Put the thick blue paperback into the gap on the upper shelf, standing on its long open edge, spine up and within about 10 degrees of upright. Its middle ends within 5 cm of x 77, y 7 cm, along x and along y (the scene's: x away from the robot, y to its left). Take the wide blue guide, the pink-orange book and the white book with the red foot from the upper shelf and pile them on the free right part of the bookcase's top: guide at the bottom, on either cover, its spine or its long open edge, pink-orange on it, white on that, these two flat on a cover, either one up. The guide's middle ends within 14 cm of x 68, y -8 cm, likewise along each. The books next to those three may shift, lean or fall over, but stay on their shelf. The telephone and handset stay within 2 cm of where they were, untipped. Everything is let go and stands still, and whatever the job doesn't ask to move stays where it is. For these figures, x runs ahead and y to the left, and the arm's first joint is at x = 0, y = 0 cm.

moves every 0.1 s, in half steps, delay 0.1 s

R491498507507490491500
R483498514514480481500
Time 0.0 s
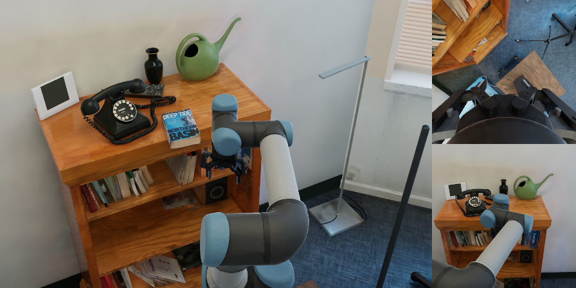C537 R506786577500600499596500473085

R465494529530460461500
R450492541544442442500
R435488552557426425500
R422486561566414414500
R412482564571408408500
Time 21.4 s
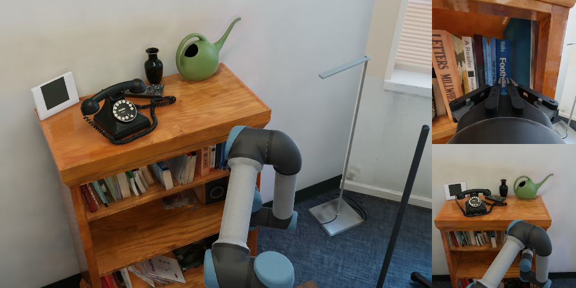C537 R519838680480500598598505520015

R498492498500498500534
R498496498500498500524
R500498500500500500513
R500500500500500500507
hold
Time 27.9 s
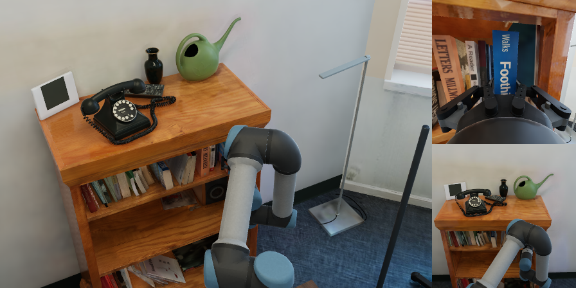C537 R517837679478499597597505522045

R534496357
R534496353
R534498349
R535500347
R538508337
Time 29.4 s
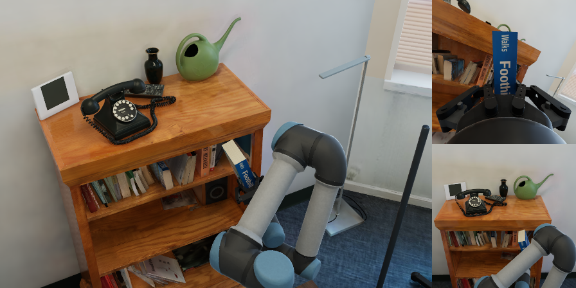C537 R528821625473494596589461523045

R479322468543492390490
R473316471545494390490
R464310473547494390490
R460312474548494392490
R456312476548494396490
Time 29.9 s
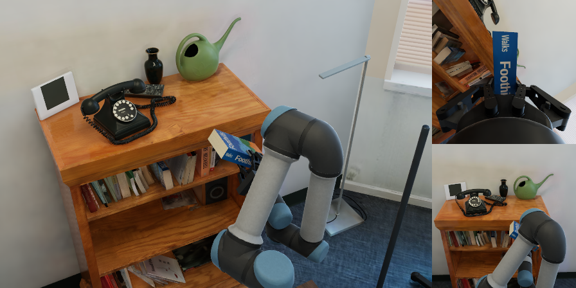C537 R525793621464491593551415511045

R446342495541494411490
R436372514533492427490
R419420553521490450490
R404460583511488469490
R397494609504486482490
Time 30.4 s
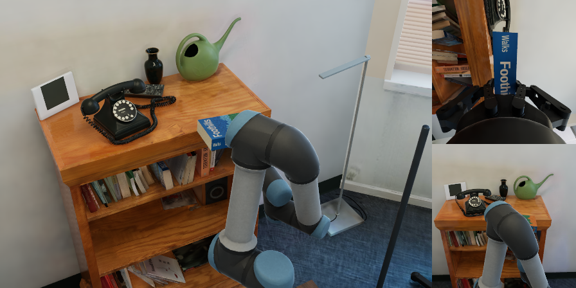C537 R516772622456490589510401494045

R396516625501488490490
R408528618497490492490
R424534607495492493490
R442534585489494493490
R457534568485496491490
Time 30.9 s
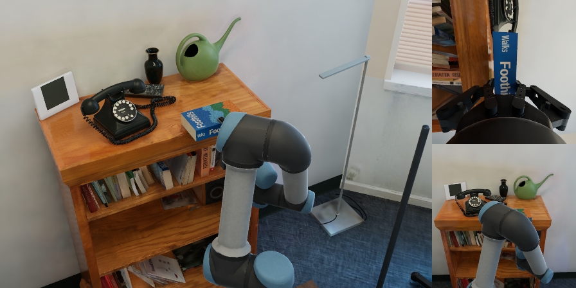C537 R503773638450493586503400494045

R471526548487498493490
R483518531490498495490
R492512517494500497490
R497508510
R499506506
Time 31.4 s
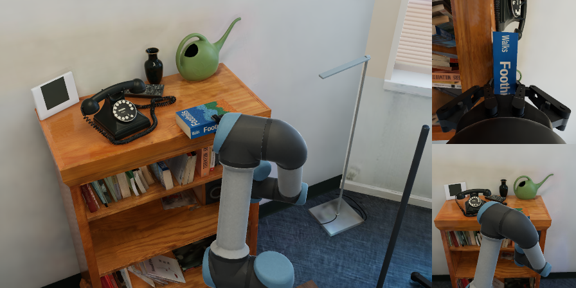C537 R498776645449499586500400499045

R500506504
R500506504
R500506502
R502504502
hold
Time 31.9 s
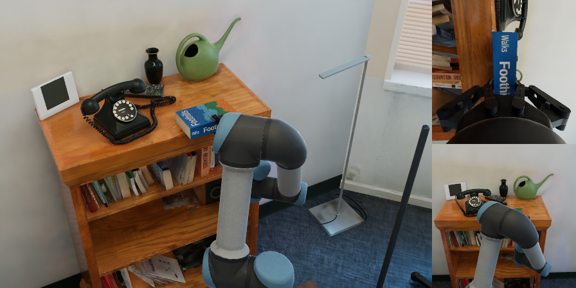C537 R498776646449500586500400500044

hold
hold
hold
R502500498500500500517
R502500498500500500517
R505500492500500500517
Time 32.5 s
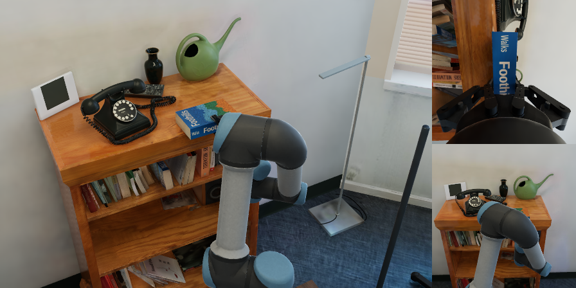C537 R498777646449500586500400500044

R507502487500500500517
R519502466500500500516
R532500443
R541498424
R549496412
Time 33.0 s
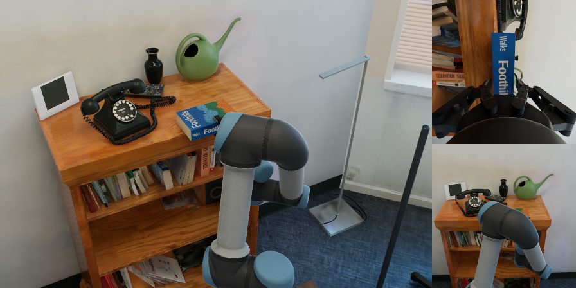C537 R501777643449500586500400501060

R537480427
R525466448
R509456473
R497450494
R480460524502500500490
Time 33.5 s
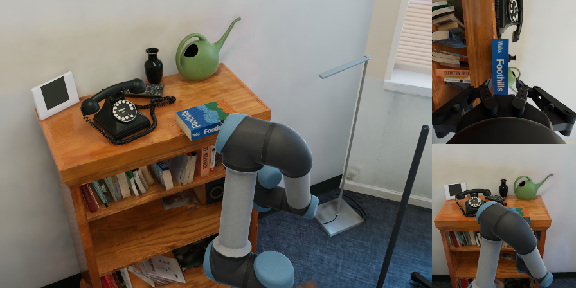C537 R506774634449500586500400501060

R467468549502500500490
R455476572502500498488
R445484587
R445488587500500500493
R446490581
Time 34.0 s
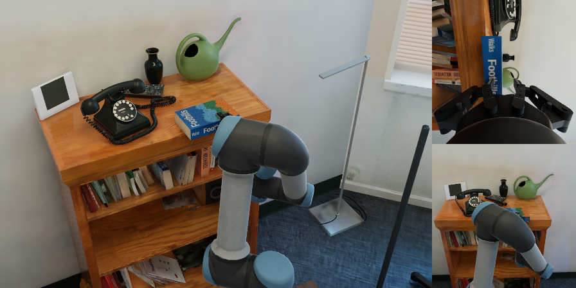C537 R502770641449500586500400500049

R458492560
R470494537
R482496520
R489496509
R494498503
